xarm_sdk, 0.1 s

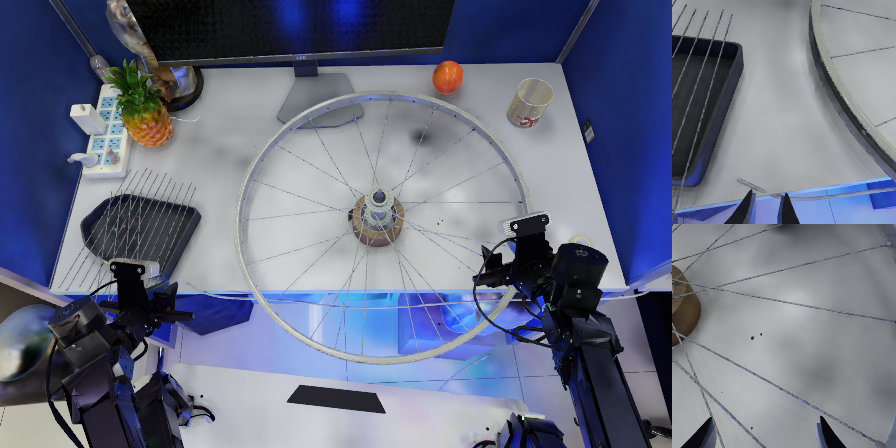R 327 -253 142, 74 32 -59, 38 -93 -4, 45. L 201 326 126, 80 -12 -58, -6 -99 13, 11. Camera 12 -14 886, 40 7 -91, 11 -99 -2
right.set_servo_cartesian([327.2, -252.8, 141.5, -176.3, -53.7, 19.1])
right.set_gripper_position(431)
left.set_servo_cartesian([201.2, 325.6, 125.5, 167.8, -53.3, 6.6])
left.set_gripper_position(106)

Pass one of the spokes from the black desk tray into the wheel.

right.set_servo_cartesian([358.7, -262.9, 143.7, -177.5, -47.0, 20.5])
right.set_gripper_position(430)
left.set_servo_cartesian([187.8, 337.0, 126.6, 172.2, -47.3, 0.5])
left.set_gripper_position(104)
